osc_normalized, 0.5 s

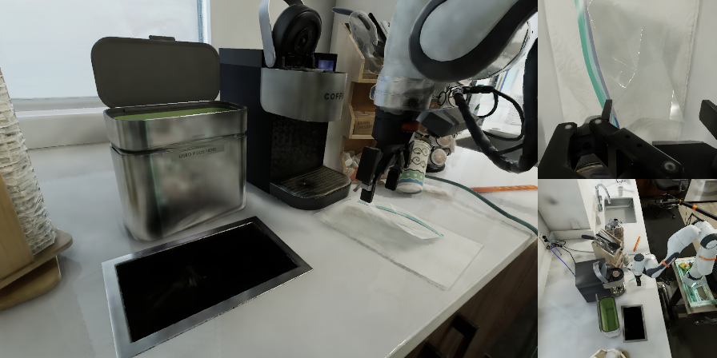R 540 31 77, 0 2 -100, -10 99 2, 88. Camera 277 486 319, 74 -53 -41, -57 -82 5

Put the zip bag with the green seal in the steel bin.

[0.004, -0.002, -0.002, 0.000, 0.000, 0.000, -1.00]
